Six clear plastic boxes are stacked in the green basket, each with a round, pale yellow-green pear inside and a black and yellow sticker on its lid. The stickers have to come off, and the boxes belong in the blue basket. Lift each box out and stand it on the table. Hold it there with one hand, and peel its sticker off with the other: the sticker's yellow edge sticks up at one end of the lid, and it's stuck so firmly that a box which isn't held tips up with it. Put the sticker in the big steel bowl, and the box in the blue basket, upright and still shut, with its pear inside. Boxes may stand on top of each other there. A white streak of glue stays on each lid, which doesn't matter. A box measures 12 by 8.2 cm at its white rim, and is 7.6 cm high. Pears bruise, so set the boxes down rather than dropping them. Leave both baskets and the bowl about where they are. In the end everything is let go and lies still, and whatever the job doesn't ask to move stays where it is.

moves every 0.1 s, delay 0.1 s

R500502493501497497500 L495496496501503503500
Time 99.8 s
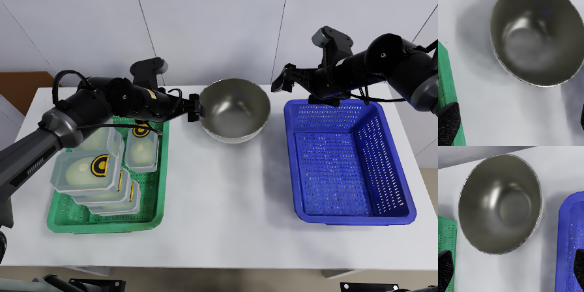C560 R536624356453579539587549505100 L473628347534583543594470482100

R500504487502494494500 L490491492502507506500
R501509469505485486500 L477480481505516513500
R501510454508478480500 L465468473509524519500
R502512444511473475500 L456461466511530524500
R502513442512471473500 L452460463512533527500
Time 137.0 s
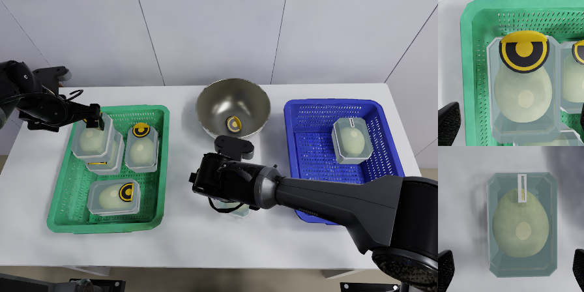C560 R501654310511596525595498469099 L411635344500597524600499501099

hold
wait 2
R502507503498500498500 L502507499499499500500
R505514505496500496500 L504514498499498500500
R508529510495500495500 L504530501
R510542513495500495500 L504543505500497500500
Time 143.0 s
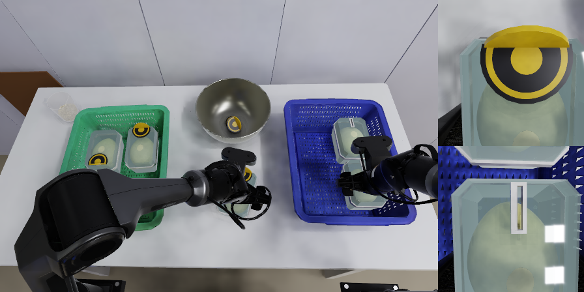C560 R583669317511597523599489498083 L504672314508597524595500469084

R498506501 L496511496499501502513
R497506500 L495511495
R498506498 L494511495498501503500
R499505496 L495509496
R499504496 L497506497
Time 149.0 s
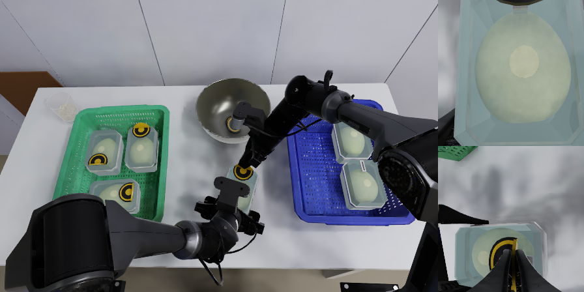C560 R507654327447581474528546584003 L501675306515585551594504466081

R501486504503500502498 L498506498
R501488504503500502498 L498507497
R501488504503500502498 L498507498
R501488504503500501498 L498506498
R501490503 L498506497
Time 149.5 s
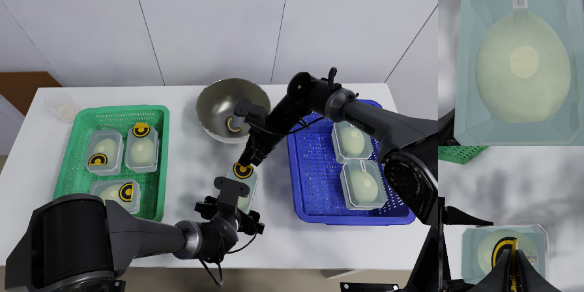C560 R507652327446581475527545585003 L501675306515585551594504466081

R500493503 L498507498
R500496503 L498507498
R500498502 L498507498
L498507497
L498507497
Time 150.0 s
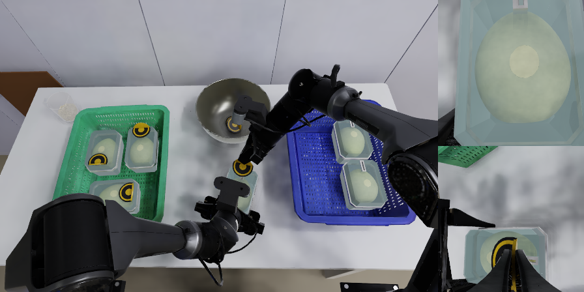C560 R507650327446580476526544586003 L501675306515585551594504467081

L498507498
L498506498
R500499508501503498498 L499503499499499500520
R500497516503507497498 L500500500500500500520
R498493535507517493498 L499493497500500500513
R497491552511525489498 L498482495
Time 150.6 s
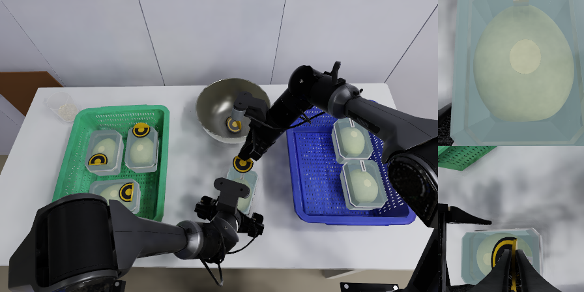C560 R507648330447582479531542586003 L501676306514585550594504467099

R495491568515532486498 L496462491
R494494574516534485498 L494445486
R494513573515534485498 L492441490501499500492
R495530572514534485498 L491444497500498500492
R494549563512528488498 L476456512497496499495
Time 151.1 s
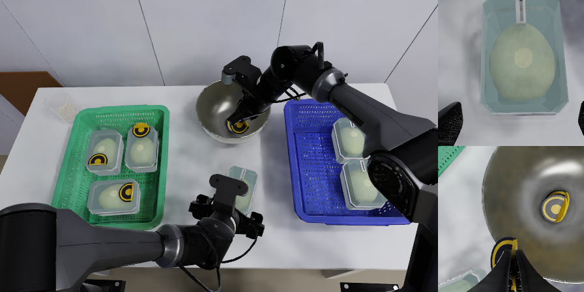C560 R506645357464592516570516569002 L499662303514585551594504467094

R492559555510523490498 L460465524494493498500
R490558541507513494498 L444478535492490497500
R488552530504507497498 L436488538491489497500
R489536519503502500498 L434495539491490497500
R490524514503500501498 L437496539491491495500
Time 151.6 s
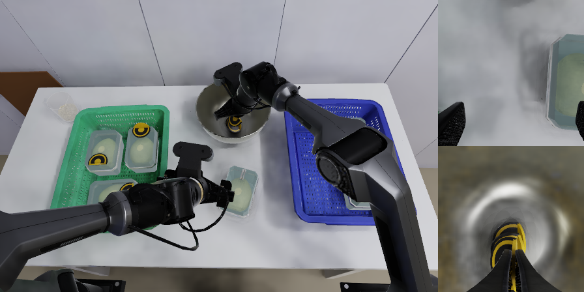C560 R505667374481594530587501550002 L480652315509589544598500480091

R492513509503499501538 L438497539491491494500
R494508506503499501538 L439497539491491494500
R497499501502499501527 L441496540492491494500
R498491498502500501508 L443497542493492495500
R503474485501502500500 L450500535493493496500
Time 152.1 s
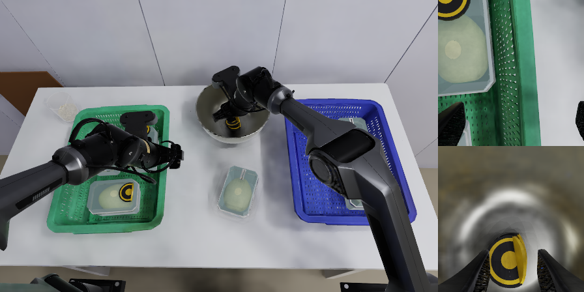C560 R504670376481593531587501550039 L451653333507595531600493499091

R506458474501504501500 L457500530494494496500
R504457454499512501540 L471498521496496497500
R501464440498519502540 L482497515498498497500
R499480428496525502540 L493496508
R498491424495527503527 L498495504
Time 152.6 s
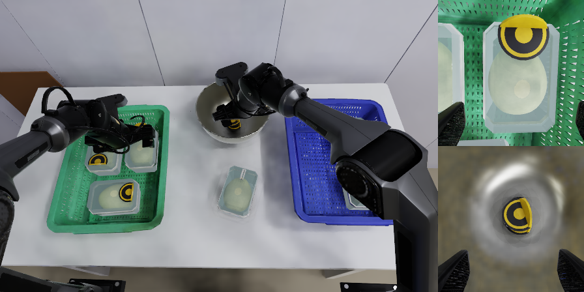C560 R506654360485593532593502536079 L438655341508597525599490507091

R497499424495529503514 L501495503
R497502425495529504500 L501495503
R498505426495529503500 L502494503
R500508426495529503500 L502494503
R501508435496526502500 L501495502
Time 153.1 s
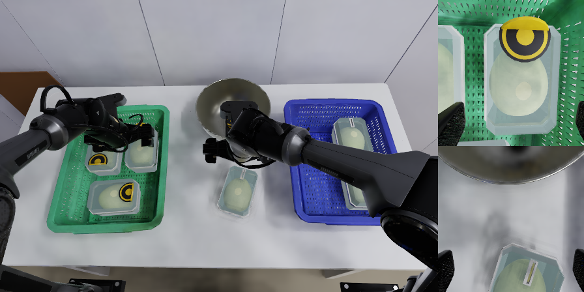C560 R504652329493595530600508496099 L438654342509597524599489506091

R502508444496522501500 L501497501
R502507461497515500500 L500498501
R503506474498510500500 L500498501
R503505486499505499500 L500498500
R503504493
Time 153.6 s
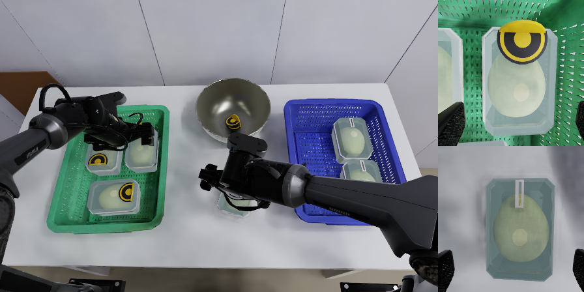C560 R503653310498596526595510470099 L438654342510596524599489506091

R503504496
R503504497
R502504497
R503504497
R502503497
R502502498
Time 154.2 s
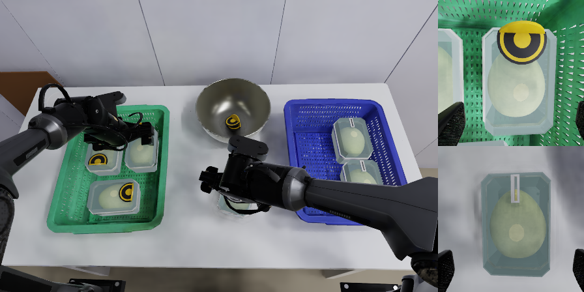C560 R504654309499596526595510469099 L438654342510596525599489506091

hold
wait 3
R500507504 L501507502
R501514506 L501515504
R501529512 L503530508500501500500
R501543517 L504544511
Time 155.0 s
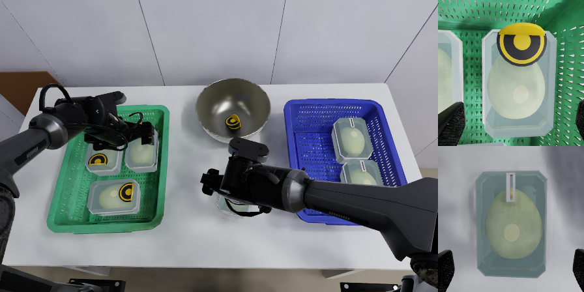C560 R505656309500597526595508470099 L438655343510596525599489506091

R500546518 L504547511499502501500
R499543515 L503543510
R497531511 L503532507
R497522509 L503523504
R498513506 L503514502
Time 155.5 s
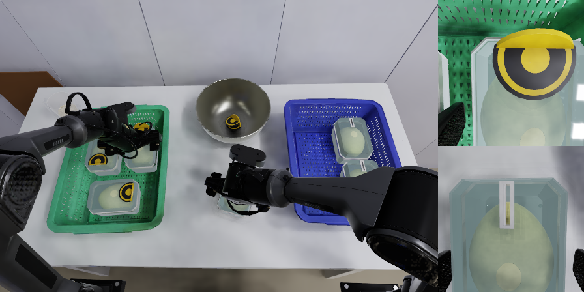C560 R505671314501597526595507470099 L439669347509596525599489505091

R498508504 L502510500
R499504502500501501469 L501507498499501500477
R499503502500501501469 L501506498499501500477
R499502502500500501481 L501505497499501501487
R500501501500500501486 L500504497499501501487
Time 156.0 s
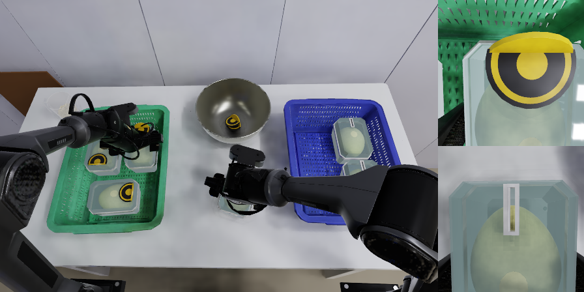C560 R505672315500596526595508470082 L439670348510596525599489504082

R500493501500500501486 L500495497499500500487
R500484502500500501486 L500487497
R500479502 L500482497
R498474503 L500477501
R496479505 L500480506503500501490
R494484506 L500485508504500501490
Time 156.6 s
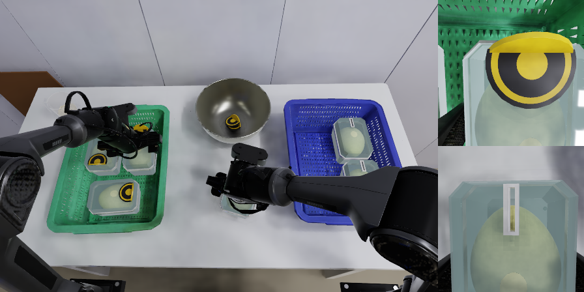C560 R507668314502597525595506469082 L439667345510597521599489505082

R494489506 L500490507504500500490
R494491505 L501493507503500500490
R494491506501501503490 L501493507503500500490
R494491506501501503490 L501493507503500500490
R495492505 L501494506
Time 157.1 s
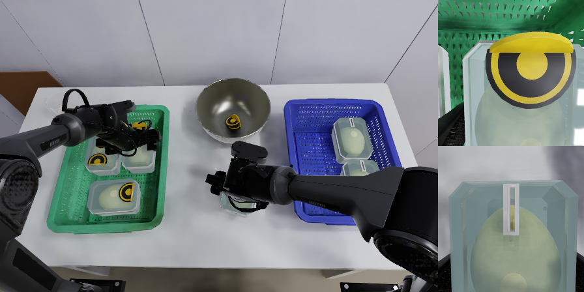C560 R506667314501597525595507469082 L439666345509597522599489505082

R497494503 L501495504
R498497501 L501497503
R500499501
hold
hold
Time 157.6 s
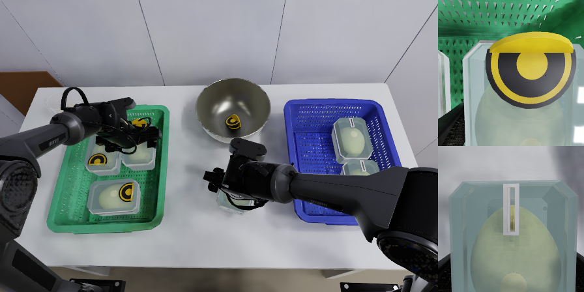C560 R505665315499597526595509469082 L439664347510597524599489504082

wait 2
R503494502 L500492500
R506488505500499500490 L499484500
R516471511500497500490 L500463499
R523458517500496500490 L501447498
R532448523500494500490 L513439491499502500490
R537444526500493500490 L524439484499504500490
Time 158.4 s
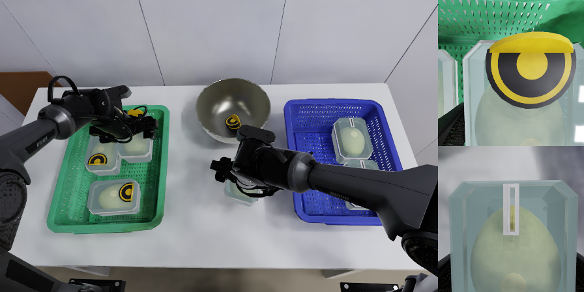C560 R510655319499597526595509472082 L440652348510596525599489504082

R544452530500492499490 L543457473498507500490
R550460534500491499490 L556474466497509500490
R555475538500490499490 L564492463497510501490
R557486541500489500490 L567503462498510501490
R558495542500488500490 L565514463499510501490
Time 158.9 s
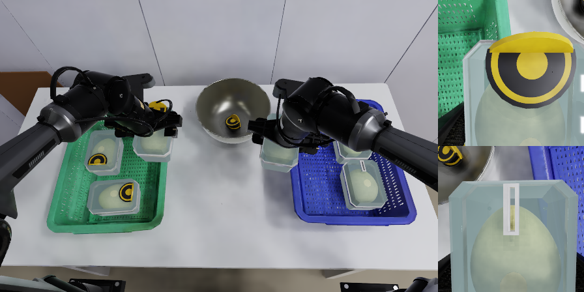C560 R531638333497597525598508481082 L461636337513596524599489492082

R558500543500488501490 L563524464499510501490
R551513540500489501490 L559536467499509500490
R545526538500490501490 L556547470499508500490
R529546527501493501490 L552555472499507501490
R515558520502495501490 L550558473499507501490
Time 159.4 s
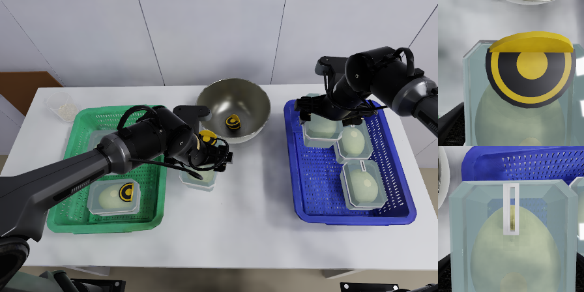C560 R555641348494597522599508494082 L487646323516596522597489477082

R504563512502497501490 L544555477499507501490
R498564507 L539552479500506501490
R497554504 L524547486500504501490
R497545504 L513543491
R498533505 L503536496
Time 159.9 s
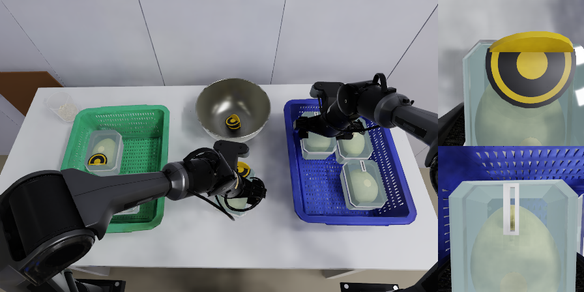C560 R558665350492597521600508498082 L504667314518596521595489469082

R498526505 L498530498
R498517504 L497520498
R499511502 L497513498
R499508501501501501514 L496511497499501502519
R499507500501501501507 L495511496498501503519
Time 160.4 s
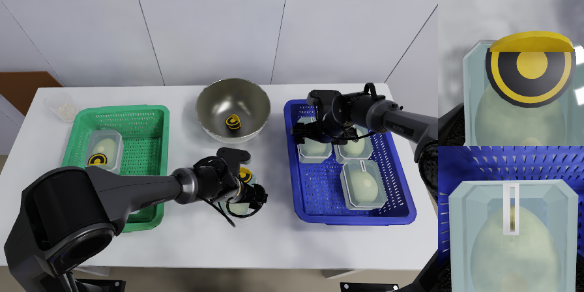C560 R557670351492597523600508498083 L504672314518596522595489469084

R499507500 L495510496498501503513
R499508499 L494511496498501503500
R499508497 L494510496498501503500
R500507496 L495509496498500502500
R500506496 L495506497
